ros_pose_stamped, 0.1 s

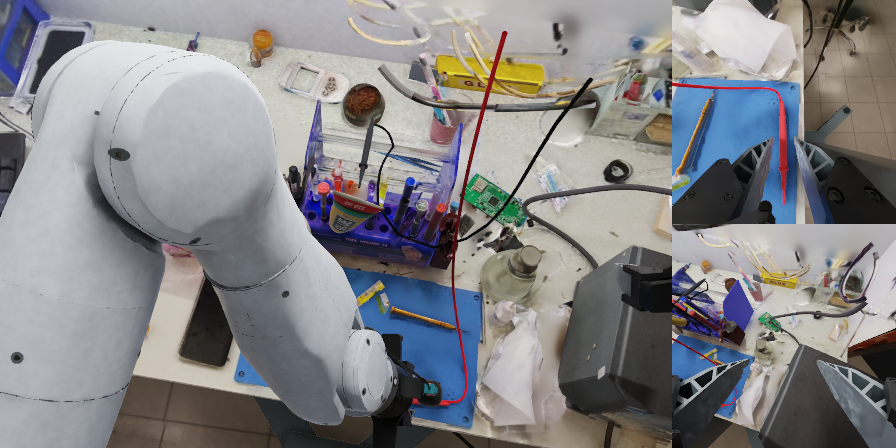R 352 -305 264, 54 13 -83, 25 -97 1, 82. L 191 -86 27, 4 -43 -90, -100 -8 0, 26. Camera 121 2 790, 38 7 -92, 18 -98 0
right_pose: {position: {x: 0.3525, y: -0.3053, z: 0.2640}, orientation: {x: -0.949, y: -0.123, z: -0.289, w: 0.032}}
right_gripper: {position: 0.0822}
left_pose: {position: {x: 0.1905, y: -0.0856, z: 0.0269}, orientation: {x: 0.716, y: -0.662, z: 0.164, w: 0.149}}
left_gripper: {position: 0.0258}

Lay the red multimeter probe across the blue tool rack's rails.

left_pose: {position: {x: 0.1915, y: -0.0858, z: 0.0231}, orientation: {x: 0.717, y: -0.660, z: 0.165, w: 0.149}}
left_gripper: {position: 0.0261}
